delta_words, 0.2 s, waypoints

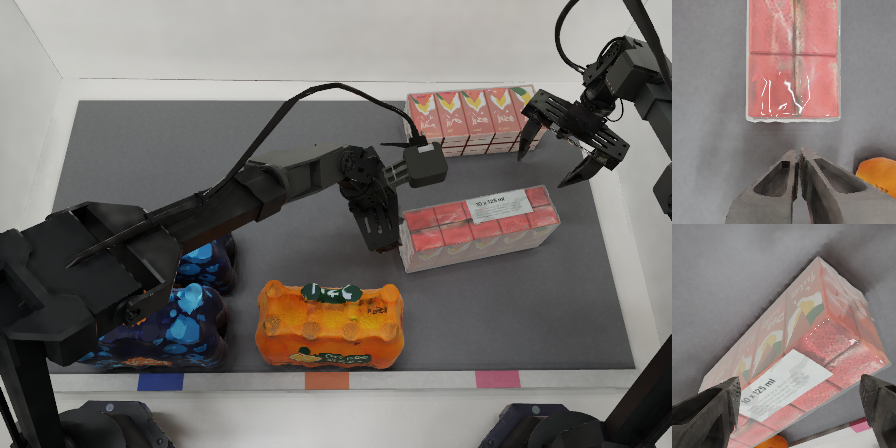R 333 689 416, -20 96 -18, 78 5 -62, 67. L 97 697 329, 47 88 6, 18 -3 -98, 0. Camera 852, 1 91 42, 100 -1 0

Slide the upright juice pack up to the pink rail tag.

R left 16 down 3 away 10 tipnear 5 cw 23 tipright 8 open 1 L right 6 up 24 away 4 tipaway 1 tipright 1
